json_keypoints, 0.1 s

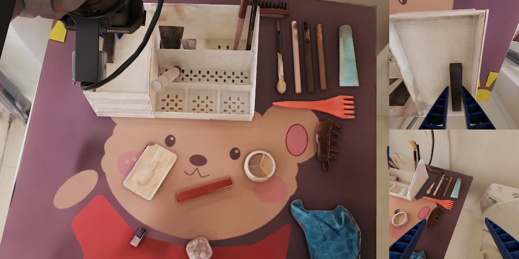R 339 -320 170, 78 20 -59, 27 -96 4, 101. L 540 129 111, 10 -1 -99, 4 100 0, 21. Camera 159 -6 802, 30 0 -95, 0 -100 0
{"right": {"points": [245.1, -343.2, 241.0, 322.9, -261.5, 168.0, 355.3, -378.0, 172.3]}, "left": {"points": [527.7, 129.5, 230.6, 540.7, 149.1, 111.2, 539.0, 108.1, 111.3]}}

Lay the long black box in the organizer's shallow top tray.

{"left": {"points": [528.8, 135.3, 239.7, 542.0, 155.7, 120.4, 540.6, 113.7, 120.4]}}
